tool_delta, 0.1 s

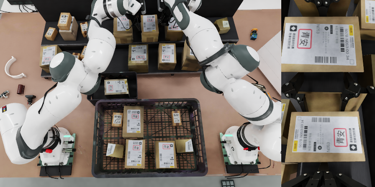R 116 855 776, -40 91 -1, -4 0 100, 0. L -11 862 769, 37 93 2, 5 0 -100, 79. Camera 1040, -1 94 34, 100 1 0

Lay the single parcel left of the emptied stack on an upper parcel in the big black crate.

R547491477502504500500 L543509475499508501499
